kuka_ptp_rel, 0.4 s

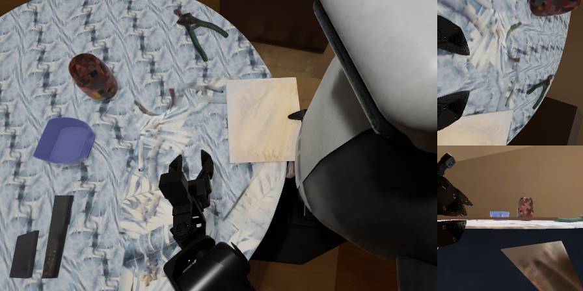R joints 58 -4 4 -76 -87 -1 78, 33 -199 13, 99 14 0, 0 0 -100, 4. L joints -3 38 -34 -123 20 42 -34, 318 -32 81, 15 -83 -53, -94 -28 17, 55. Camera 227 126 784, 3 -26 -96, -99 -10 0

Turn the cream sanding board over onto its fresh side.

R: PTP_REL {A1 0.69, A2 -3.90, A3 5.30, A4 -1.69, A5 -4.87, A6 -4.60, A7 -0.62}
R: GRIP(0.0)
L: GRIP(55.0)
